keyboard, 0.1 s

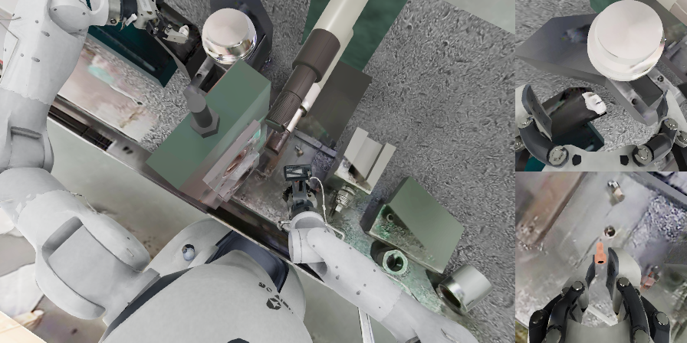R 111 933 144, -5 70 71, 100 0 6, 12. L -180 681 497, 77 58 27, 34 -1 -94, 126. Camera 966, 0 98 18, 100 0 0

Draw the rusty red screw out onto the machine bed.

R> d1 f2 w1 x12
